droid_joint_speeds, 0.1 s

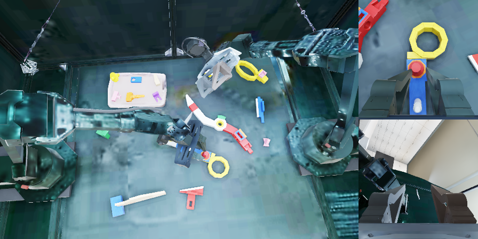R joints -46 29 11 94 114 -64, 130 -75 247, -83 46 32, 2 -54 84, 44. L joints 8 26 10 -32 30 -125, 5 -61 42, -22 -48 -85, -91 42 0, 24. Camera -168 27 795, 37 -3 -93, -9 -100 -1

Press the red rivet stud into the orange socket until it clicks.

[0.00, 0.00, 0.00, 0.00, 0.00, 0.00, 0.19, -0.02, 0.16, -0.77, 0.71, 1.11, -0.17, 0.56]
